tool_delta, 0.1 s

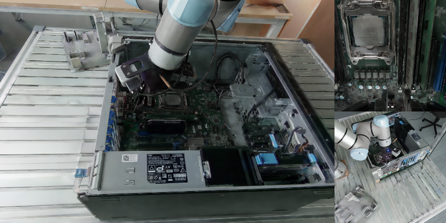R -42 448 373, -34 94 -1, 4 0 -100, 26. Camera 494, 7 78 62, 100 -8 0

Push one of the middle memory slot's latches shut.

R496500492500500500499
